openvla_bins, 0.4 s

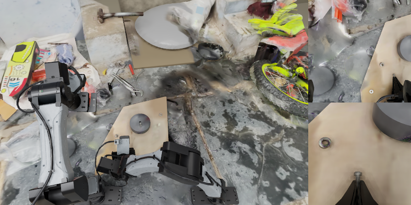R -141 216 923, -8 -35 94, 100 -7 5, 4. L -274 6 719, -3 11 99, 100 1 3, 98. Camera 907, 3 -57 -82

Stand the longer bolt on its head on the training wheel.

132 111 117 81 125 150 0 128 128 128 128 128 128 255
